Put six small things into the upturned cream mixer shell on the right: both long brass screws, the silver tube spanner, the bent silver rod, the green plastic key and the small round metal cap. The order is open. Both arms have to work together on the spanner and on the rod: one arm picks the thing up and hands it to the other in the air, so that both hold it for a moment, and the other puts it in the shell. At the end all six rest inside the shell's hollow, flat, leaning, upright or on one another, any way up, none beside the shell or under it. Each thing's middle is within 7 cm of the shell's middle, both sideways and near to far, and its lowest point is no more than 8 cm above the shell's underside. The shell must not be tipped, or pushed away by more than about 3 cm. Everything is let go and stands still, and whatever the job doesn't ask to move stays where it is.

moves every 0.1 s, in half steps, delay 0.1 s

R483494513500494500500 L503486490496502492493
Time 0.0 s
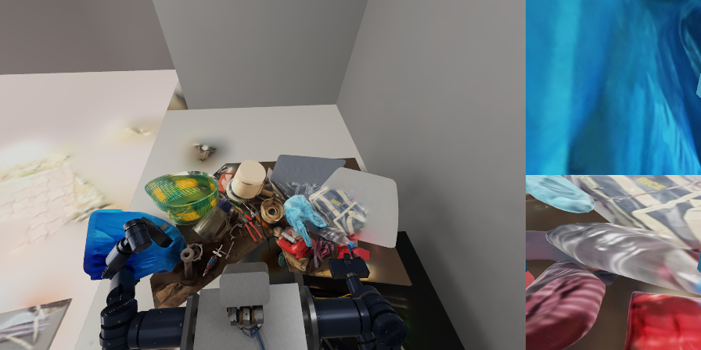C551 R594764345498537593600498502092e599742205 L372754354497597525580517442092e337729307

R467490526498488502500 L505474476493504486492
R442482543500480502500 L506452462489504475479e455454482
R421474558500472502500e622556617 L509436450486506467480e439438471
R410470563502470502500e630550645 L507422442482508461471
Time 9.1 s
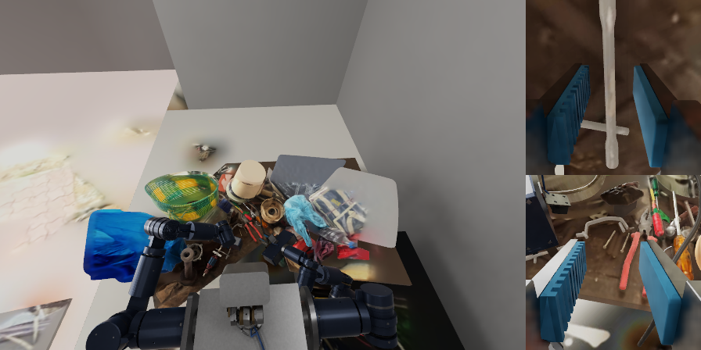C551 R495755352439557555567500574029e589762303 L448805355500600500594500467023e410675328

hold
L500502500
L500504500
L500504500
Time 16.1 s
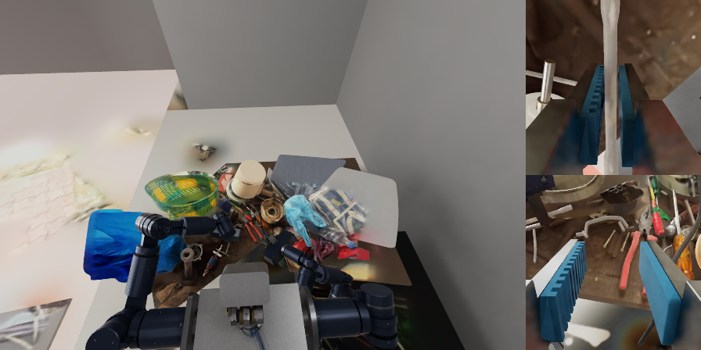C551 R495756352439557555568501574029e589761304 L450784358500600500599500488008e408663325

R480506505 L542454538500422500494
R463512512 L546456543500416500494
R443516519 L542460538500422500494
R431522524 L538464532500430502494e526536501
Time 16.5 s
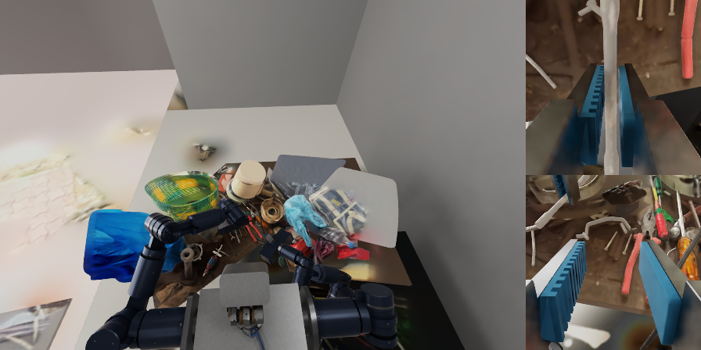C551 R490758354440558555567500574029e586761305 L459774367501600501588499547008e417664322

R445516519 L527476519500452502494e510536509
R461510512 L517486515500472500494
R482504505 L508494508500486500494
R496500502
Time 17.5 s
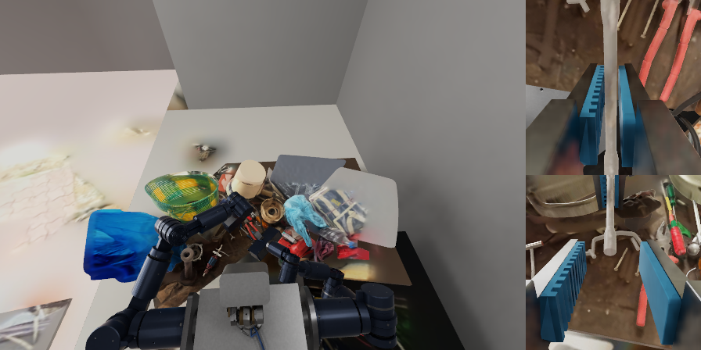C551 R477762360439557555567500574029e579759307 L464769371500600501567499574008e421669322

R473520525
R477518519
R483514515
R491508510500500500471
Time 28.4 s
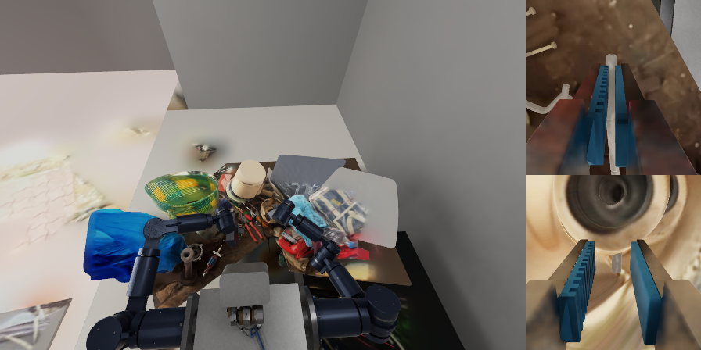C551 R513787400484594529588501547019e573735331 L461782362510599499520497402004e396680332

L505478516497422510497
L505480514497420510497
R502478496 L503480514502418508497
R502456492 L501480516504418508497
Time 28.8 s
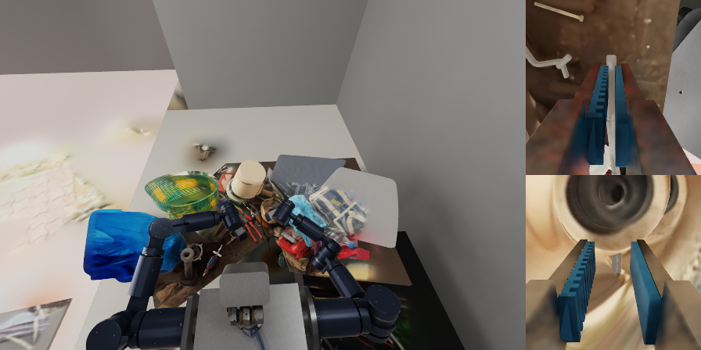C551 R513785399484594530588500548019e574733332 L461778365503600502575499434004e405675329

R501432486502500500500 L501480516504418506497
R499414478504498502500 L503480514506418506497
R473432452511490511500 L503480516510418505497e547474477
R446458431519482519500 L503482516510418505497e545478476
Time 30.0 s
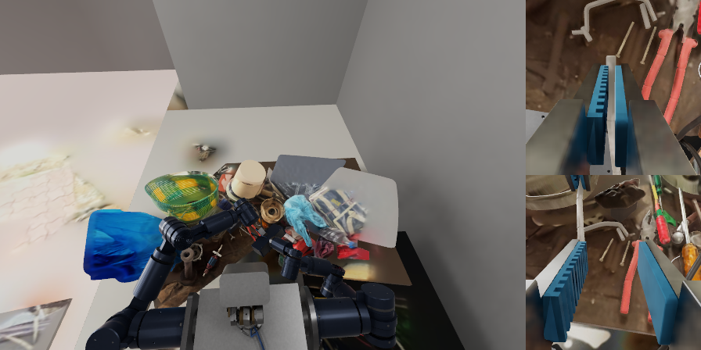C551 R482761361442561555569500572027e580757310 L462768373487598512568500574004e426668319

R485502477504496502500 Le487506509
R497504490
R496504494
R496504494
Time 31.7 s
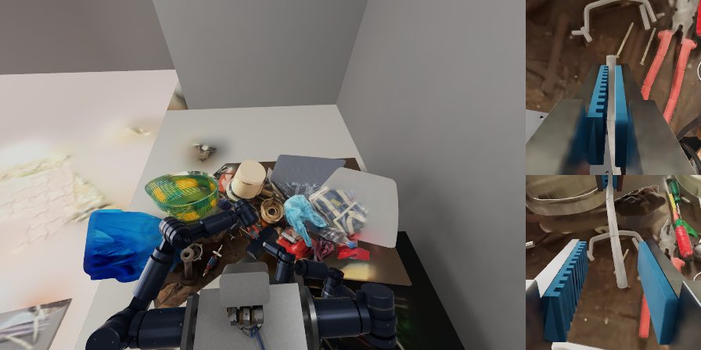C551 R474767363440558556568499574027e579759307 L462768373487598513568499574004e425668319

R498502502500498502473
R500500500500500500491
R500500498500500500495
R500500498500500500495
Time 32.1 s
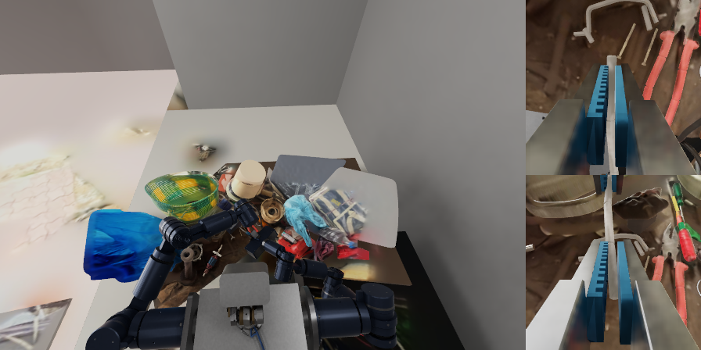C551 R473768363439557555567500574005e579759307 L462768373487598513568500574004e425668319

R500500500500500500495
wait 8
L500500500500500500514
L500500500500500500514
L500500500500500500505
hold
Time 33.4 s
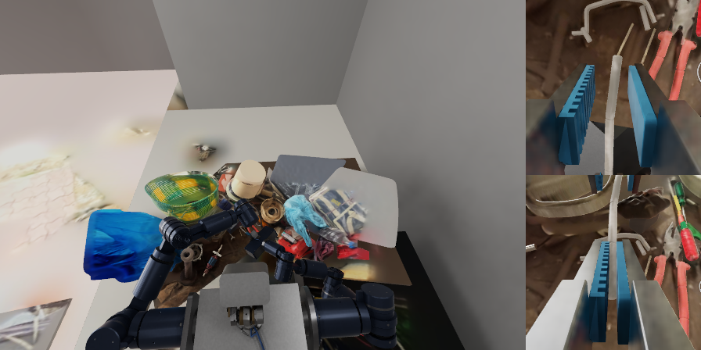C551 R473768363439557555567500574004e579759307 L462768373487598513567499574018e425668319

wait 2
L502478500500502500500
L502456498
R513496513496504496497 L500462500500530508500
R529490528492506492497 L500474504499558516500
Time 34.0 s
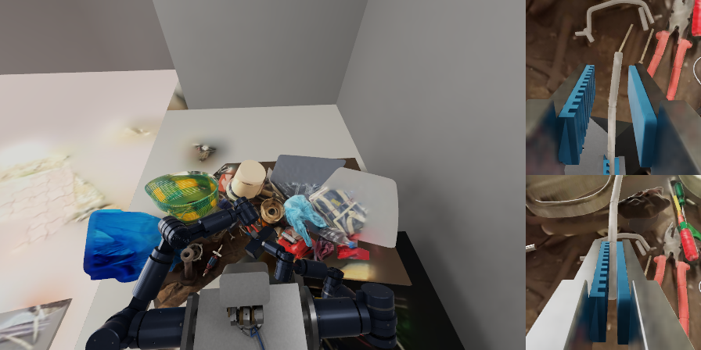C551 R474768363440558555567500574004e579758309 L462763373487598513571500570018e425666318

R550482547485510487497 L500486504500534508500
R565476562481514483497
R574474572479518481497
R580474578477520481497 Le492508508
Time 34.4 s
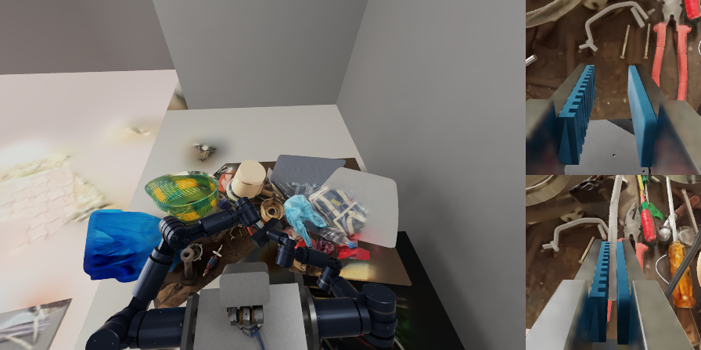C551 R488764376454572552575501566004e577748320 L463760373485598515584505554018e425665318

R582484577473520479497 Le491510510
R582488578469520478497
R574498572469520480497
R569506566473520483497
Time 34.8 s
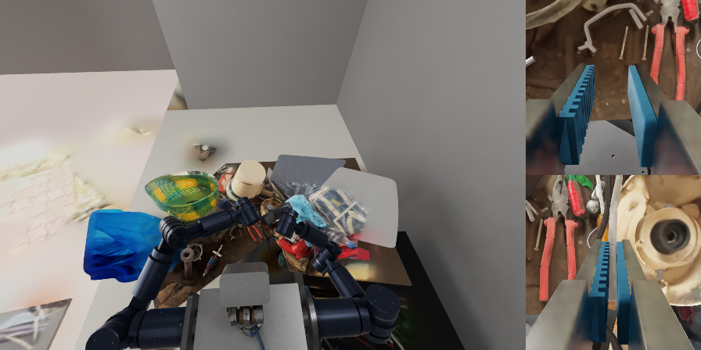C551 R504762391472587541584501555004e574735331 L463760373485598516584504554018e424666319

R549528549481514487497
R530542534488510491497e482486503
R511558519494504496497e484514491
R500566508
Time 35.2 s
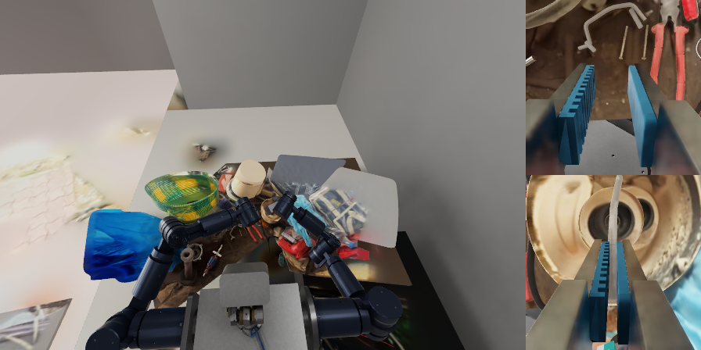C551 R513771401484594531588500547004e572728334 L463760373485598516584504554018e424666319

R498572504 Le492510508
R498572504 Le491512510
R498556504 L500498502499534510500
R500540502 L500494506501568518500
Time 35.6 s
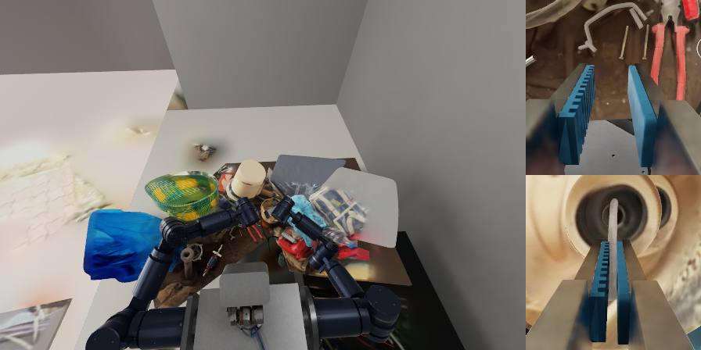C551 R512784402483594531588501547004e571733331 L463760373484597516587506549018e423667320

R500520500500500500515 L500494508501576518500
R500504500500500500515 L500494508499578518500
R500500500500500500505 L500496508499578520495
L502496508501578520495
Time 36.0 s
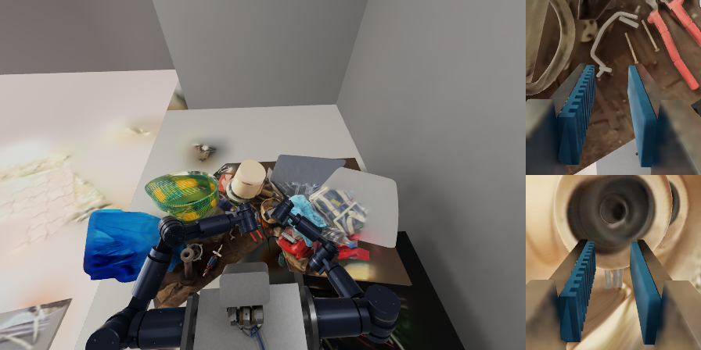C551 R512788402483594531588501547019e571734331 L462759374482595527596523485016e420664320

R500478498e509484511 L504496508501580518500
R502458494e511478515 L504496508501580518500
R509430488 L504496508501580518500
R513408483 L504498508499582518500
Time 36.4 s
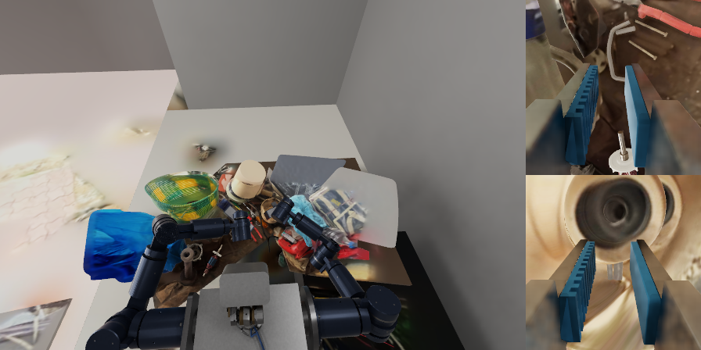C551 R512782401484594531588500547019e573733332 L462760375486592535571534438015e415662321

R538416468512500507500 L505496510501580522500
R558428455523500511500 L506496508505578526500
R577444442529500514500 L506498508506578530495
R586450436535500518500 L506498508508576532495
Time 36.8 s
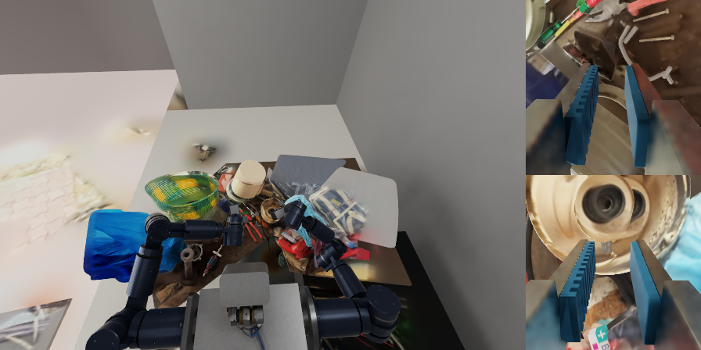C551 R523762391476587544588500548019e586739329 L462760377492590544505544410011e409660322

R581456440533500518500e586572430 L506496508508574534500
R577464444527500513500e578558430 L508494508508576536500
R550472461519500511500 L508496508508574538500
R535486476512502507500 L510496509510572541500
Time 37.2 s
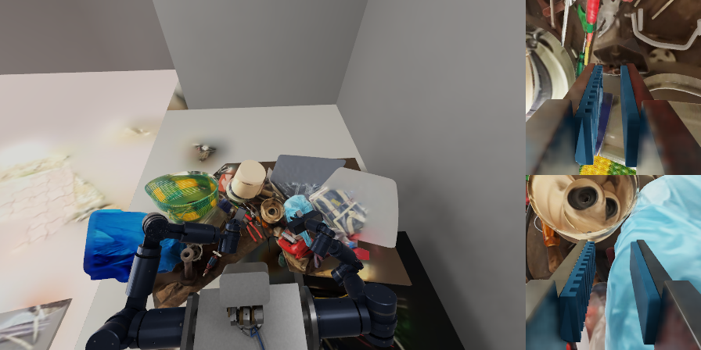C551 R538755381468574560588500547019e601750318 L461760378493586551449541424010e409659322

R519496489 L510494509510572543500
R504500498 L510494507510572543500
L510496507508564540500
L512496507508558538500
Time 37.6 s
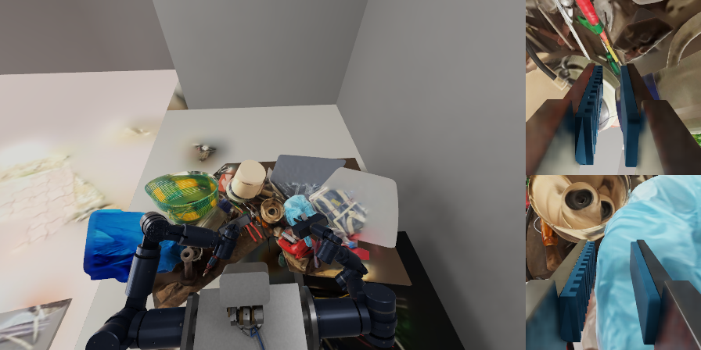C551 R541753378467570563588500547019e606753314 L460760380494580560405515471010e410657321

L512494505507542526500
Re510494503 L512494501505528516500
Re510494503 L514494501504514506500e506494494
L514494501
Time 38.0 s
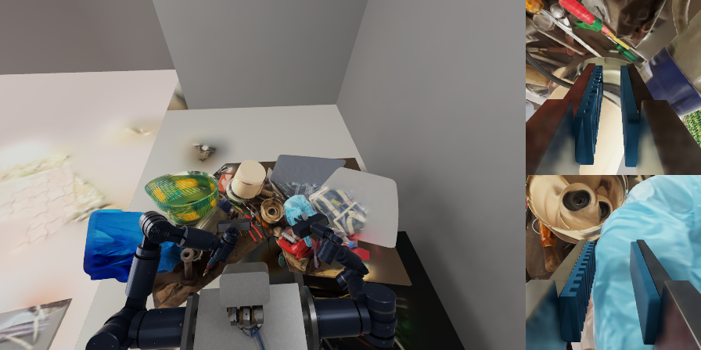C551 R541753378467570563589500546019e606752314 L460760381495577563400499493010e412656320

L514496499
L514496499
L514496499
L514496499
L508496498
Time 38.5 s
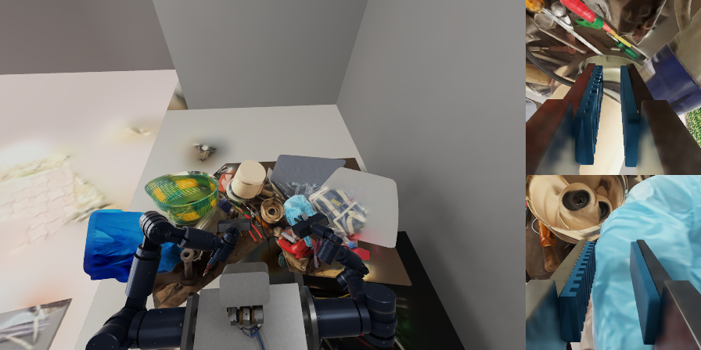C551 R541753378467570563589500546019e607752314 L461760381496577564400499494010e413655319

L504498498
hold
hold
hold
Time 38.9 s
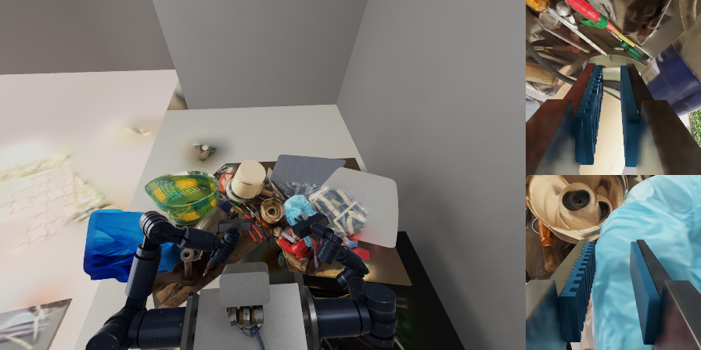C551 R541753378467570563589500546019e607752314 L462760381496577564400500494010e413656319

L506500504502502498500e500500500
L517498521504502494500e504502500
L528496538509504490500e508506500
L539494552513506485500e512508501
L551494561515510483500e516510501
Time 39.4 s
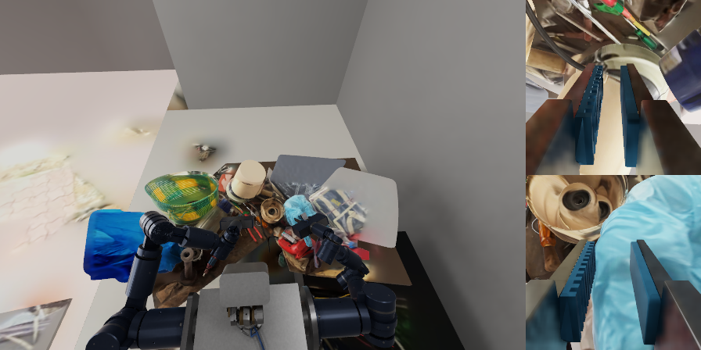C551 R541753378467570563589500546019e607752314 L466759387503573568400507497010e414656319

L559494561513516485500e520514501
L557500555511520487500e520514501
L551508549509520488500e522516499
L546518537504524494500e524518499
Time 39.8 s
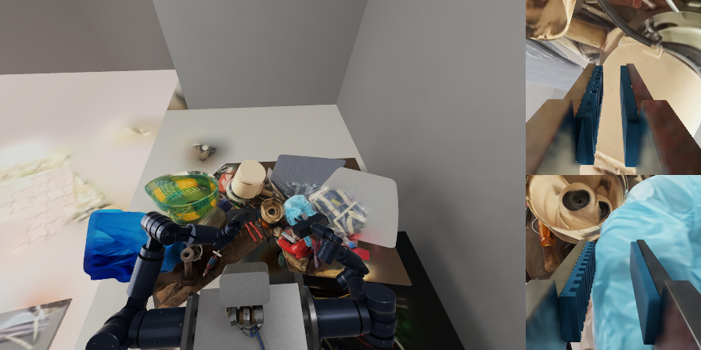C551 R541753378467570563589500546019e607752314 L478758400519565573402519509010e418659319

L531530528500524502500e524520499
L513542517496522508500e522520499
L493550510493520512500e520520499
L476552507491518518500e518518499
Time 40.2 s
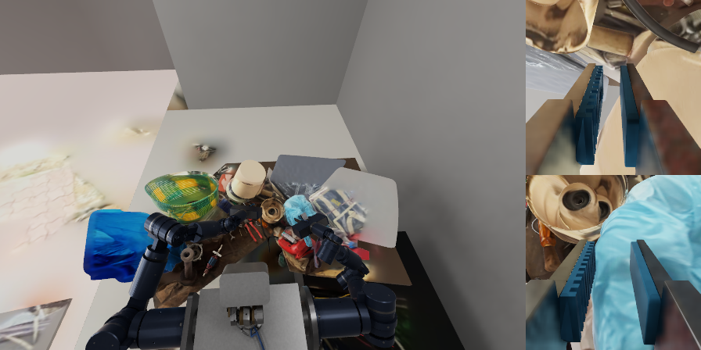C551 R541753378467570563589500546019e607752314 L483765405530566568405518524010e423664319

L460552504491512524500e516516499
L452548503491506524500e516516499
L454536504491504520500e510512501
L460524504495502516500e504508502
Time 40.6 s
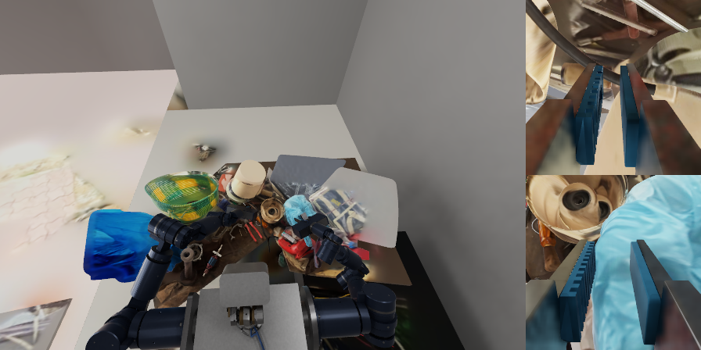C551 R541753378467570563589500546019e607752314 L473776407522576561405504531010e427667319

L474514503498500508500e502504502
L490506499e498502502
hold
hold
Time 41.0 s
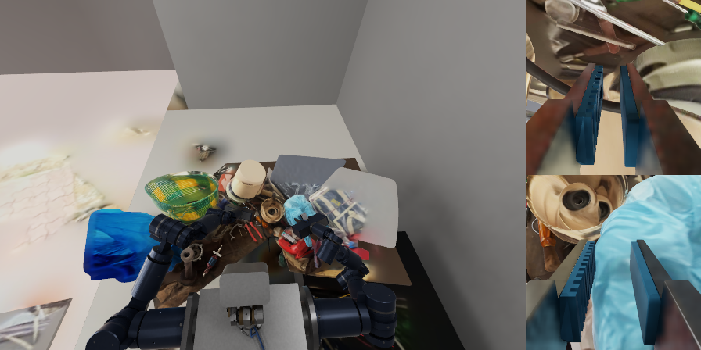C551 R541753378467570563589500546019e607752314 L470778407520578560405500531010e428669319

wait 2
L498520508506494500500
L495542514512490499500
L495562520516488497500
L495576526516486495500
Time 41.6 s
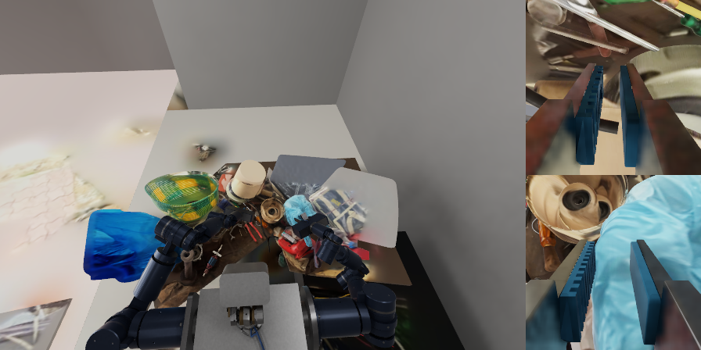C551 R541753378467570563589500546019e607752314 L469784410517573566403499526010e431675319

L501572526510492497500
L505566524
L507552520
L505540516
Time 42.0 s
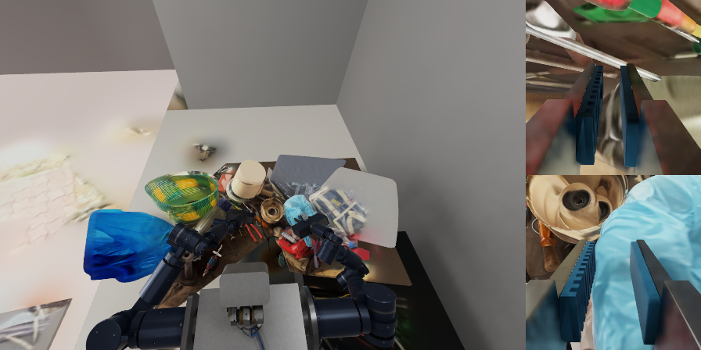C551 R541753378467570563589500546019e607752314 L469798416515568571402499521009e435692319

L504524506
L502508498
hold
hold
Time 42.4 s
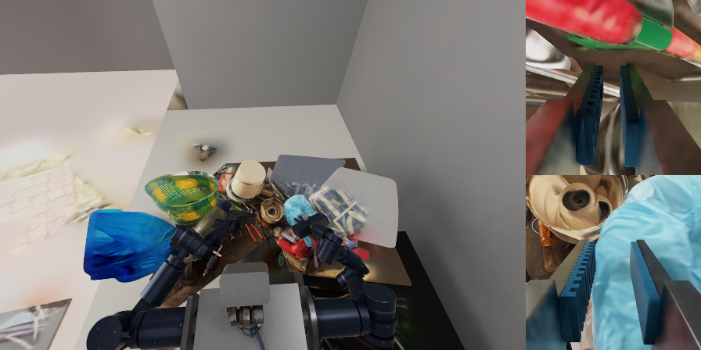C551 R541753378467570563589500546019e607752314 L470802417515569571402500521009e435698319

hold
L500500502
L502500504
L502502504
L502502504
L502502504
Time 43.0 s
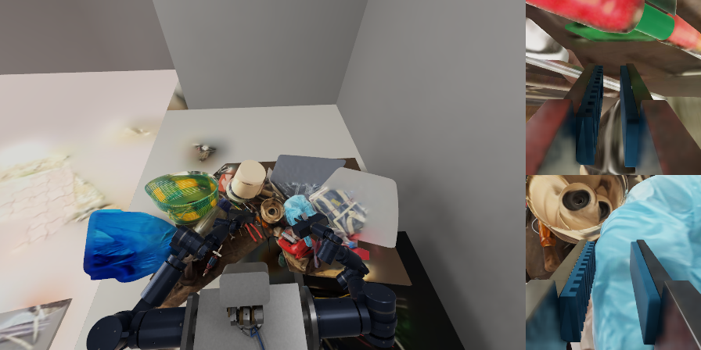C551 R541753378467570563589500546019e607752314 L470802419515569571402500521009e436699319

L502504504
L502502502500502500500
L502502502
hold
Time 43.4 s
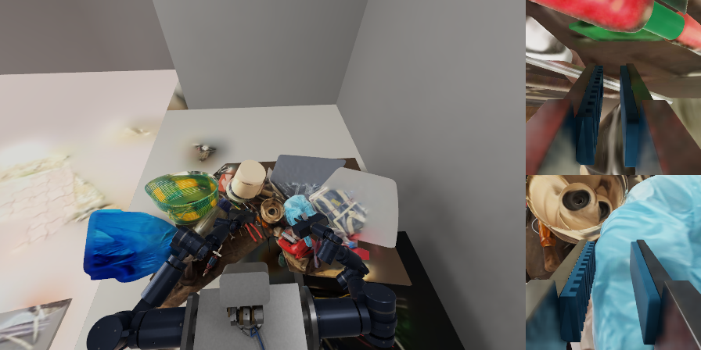C551 R541753378467570563589500546019e607752314 L471802419516569571402500521009e435700319

L500502504
L502504504
L502504502
L502504502
